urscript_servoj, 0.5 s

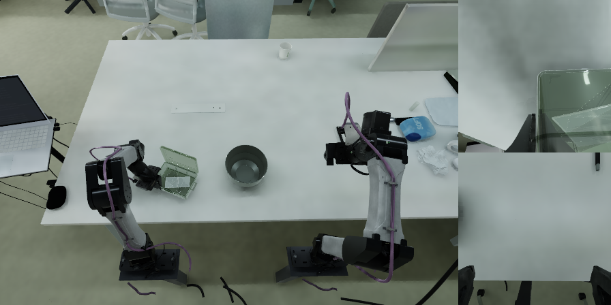R joints -13 75 90 -80 -6 -12, 272 -356 306, 44 1 -90, 0 -100 -1, 90. L joints 10 111 66 -57 17 -55, 287 309 35, -14 -32 -94, 91 -40 1, 2. Camera -136 24 1013, 52 -1 -86, -2 -100 0
servoj([-0.2310, 1.3064, 1.5670, -1.3888, -0.1093, -0.2048]) # right
rq_move(0) # right
servoj([0.1668, 1.9306, 1.1487, -0.9873, 0.3008, -0.9546]) # left
rq_move(249) # left

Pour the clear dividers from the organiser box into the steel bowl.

servoj([0.1205, 1.8516, 1.1820, -1.1151, 0.2021, -0.9860]) # left
rq_move(255) # left
